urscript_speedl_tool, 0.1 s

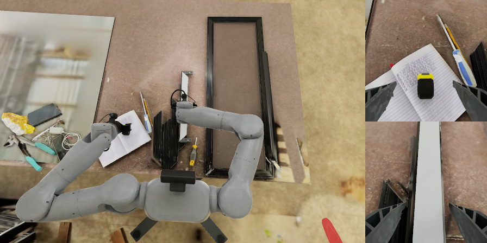R 5 1173 465, 1 86 50, 100 0 -2, 61. L -319 1066 305, 2 90 44, 100 0 -5, 82. Camera 1202, 0 96 29, 100 0 0

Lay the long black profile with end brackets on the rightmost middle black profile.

speedl(in_tool([0.077, -0.016, -0.125, 0.03, 0.02, -0.01]), a=5) # right
rq_move(32) # right
speedl(in_tool([0.000, 0.000, 0.000, 0.00, 0.00, 0.00]), a=5) # left
rq_move(1) # left
